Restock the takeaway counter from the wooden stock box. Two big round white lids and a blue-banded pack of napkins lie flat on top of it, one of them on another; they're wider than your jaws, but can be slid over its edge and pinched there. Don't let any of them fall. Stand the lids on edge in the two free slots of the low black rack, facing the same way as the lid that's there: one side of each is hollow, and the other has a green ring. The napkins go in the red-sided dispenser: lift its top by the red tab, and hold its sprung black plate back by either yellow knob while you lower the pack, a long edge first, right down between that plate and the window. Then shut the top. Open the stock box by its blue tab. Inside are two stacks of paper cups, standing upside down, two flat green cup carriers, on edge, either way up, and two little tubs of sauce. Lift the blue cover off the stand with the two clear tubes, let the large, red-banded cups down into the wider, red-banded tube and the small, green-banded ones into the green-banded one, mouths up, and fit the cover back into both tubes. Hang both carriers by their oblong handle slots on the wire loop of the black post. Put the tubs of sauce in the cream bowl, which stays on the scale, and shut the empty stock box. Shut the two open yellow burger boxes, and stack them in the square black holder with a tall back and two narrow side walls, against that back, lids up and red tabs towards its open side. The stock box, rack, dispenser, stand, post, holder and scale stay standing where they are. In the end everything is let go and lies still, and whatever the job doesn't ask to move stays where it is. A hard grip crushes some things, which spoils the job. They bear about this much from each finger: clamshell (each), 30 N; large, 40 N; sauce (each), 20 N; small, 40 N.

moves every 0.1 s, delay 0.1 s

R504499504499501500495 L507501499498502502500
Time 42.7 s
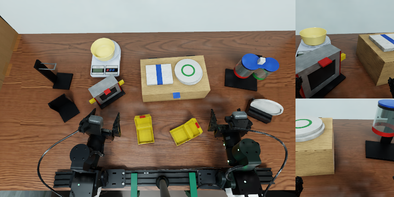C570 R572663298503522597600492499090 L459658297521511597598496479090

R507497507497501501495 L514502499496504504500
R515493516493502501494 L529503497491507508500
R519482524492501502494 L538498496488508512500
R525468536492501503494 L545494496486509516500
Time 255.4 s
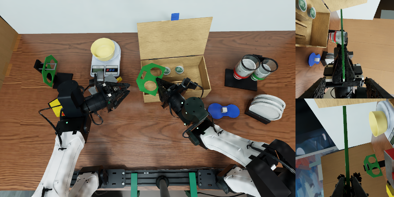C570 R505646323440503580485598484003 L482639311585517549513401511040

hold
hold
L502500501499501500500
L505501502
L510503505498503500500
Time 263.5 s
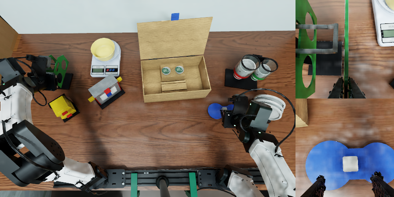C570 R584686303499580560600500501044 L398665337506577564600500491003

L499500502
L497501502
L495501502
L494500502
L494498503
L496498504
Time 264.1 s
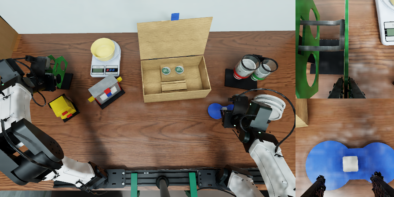C570 R584686303499580560600500501044 L396667337506577563600500492003

L494498503
L494499502
L495499501
L498500501
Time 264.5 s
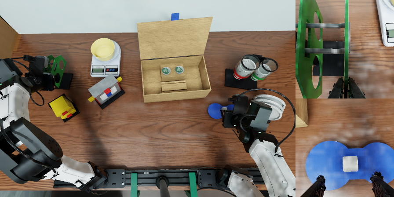C570 R584686303499580560600500501044 L394666337506577564600500491003

hold
L500499502
L500499502
L501499502
L501499501
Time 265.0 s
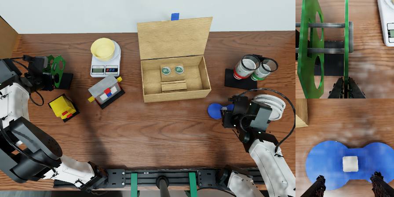C570 R584686303499580560600500501044 L394667338506577564600500491003

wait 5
L499500501
hold
L496501501
L493502501501501500498
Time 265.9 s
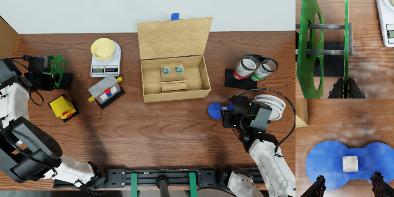C570 R584686303499580560600500501044 L394666338506576564600499491003

L494502501
L494502500
L494500501
L493500501
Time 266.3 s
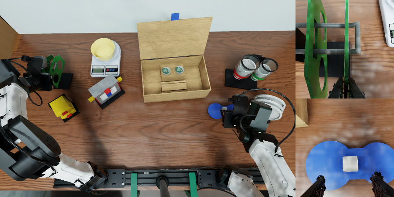C570 R584686303499580560600500501044 L392667338507576565600499490003

L495501500
L497502499
L499502499
hold
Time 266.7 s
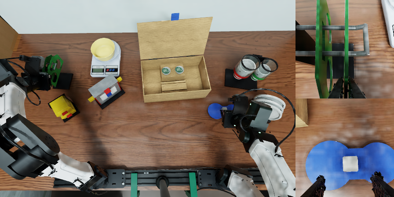C570 R584686303499580560600500501044 L390667339506575565600500490003

L500501499499500499514
L500501499499500499513
L501501498499500499509
L501503497
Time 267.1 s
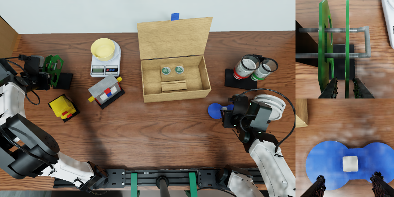C570 R584686303499580560600500501044 L390667339507575566599500490015

L501503498
L501502498
L501502499
hold
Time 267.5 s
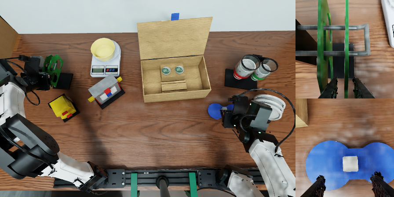C570 R584686303499580560600500501044 L390667339507576565599499490015

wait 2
R500504502 L500498496
R500507504 L500494493
R500514508 L499482487
R501519510 L498470483
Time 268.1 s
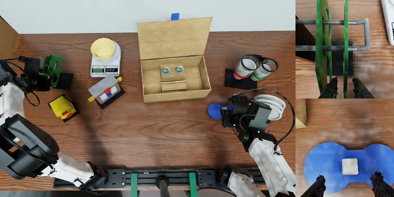C570 R584687304499579561600500501044 L390668337508577563599497490015

R501520509 L505456486503501503500
R500519507 L513443491506503506500
R499514506 L537451501508505506540
R499511506 L556467508507507506540
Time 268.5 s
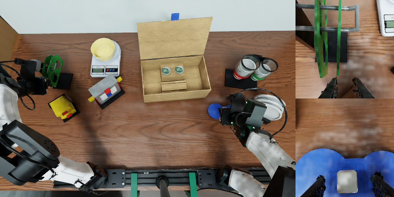C570 R585693307499579561600501500044 L392662331510579561599495490025

R499507504 L577488512504508503519
R498504502 L583503511501507501500
R498501502 L580508508500504500500
R499500502 L578506507500503500500
